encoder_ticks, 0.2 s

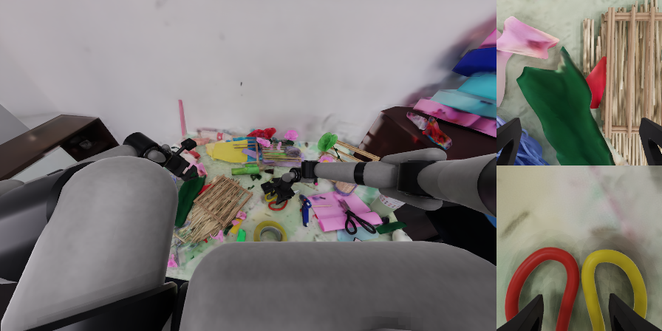R joints -46 28 -75 -72 -5 5 -52, 459 -66 28, -13 30 -94, 93 37 -1, 48. L joints -14 74 -18 -117 43 50 -24, 505 311 176, 39 -24 -89, -60 -80 -5, 89. Torso joints 670. Base. Camera 64 60 663, 69 0 -72, 0 -100 0
1526,2370,1196,1230,1992,2110,1461,48,1884,2885,1842,711,2534,2613,1780,89,670,0,0,2048

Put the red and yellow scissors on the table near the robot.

1540,2357,1202,1253,1981,2100,1464,48,1884,2885,1842,711,2534,2613,1780,90,670,0,0,2048
